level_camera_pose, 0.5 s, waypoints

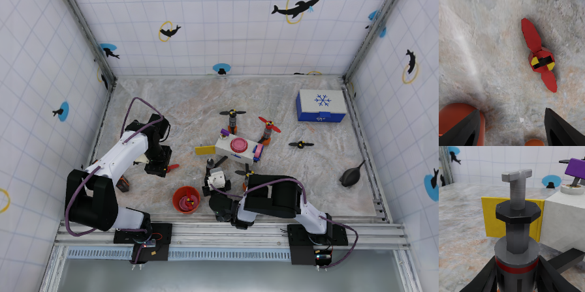R -48 875 397, -25 6 97, 97 -1 25, 30. L -221 858 390, 6 100 -1, 16 0 99, 52. Camera 950, -2 87 49, 100 2 0
R488719349475506597597499525030 L445715347506600499516500599052

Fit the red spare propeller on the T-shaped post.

R488719349475506597597499525000 L440716356512599503478500598053
